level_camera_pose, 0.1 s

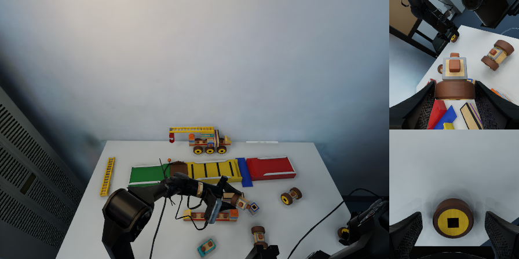R 590 849 249, 0 100 0, 72 0 69, 81. L 141 708 325, 93 35 -11, -34 73 -59, 51. Camera 872, -1 72 70, 100 1 0
R648712312500600500572500569081 L535677331593535489466573441051

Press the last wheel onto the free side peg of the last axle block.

R647714312500600500571500570081 L535677331593535489466573441011
